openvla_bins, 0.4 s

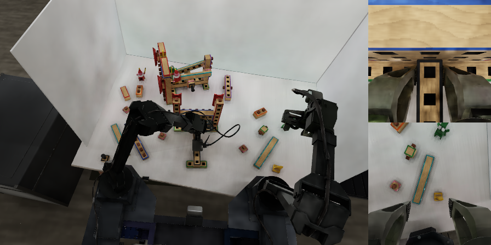R 416 32 829, 8 34 94, 93 31 -19, 55. L 60 16 1095, 0 1 100, 100 1 0, 31. Camera 996, 1 -50 -87

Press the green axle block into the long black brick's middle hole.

127 117 141 122 124 140 231 128 127 128 128 129 129 205
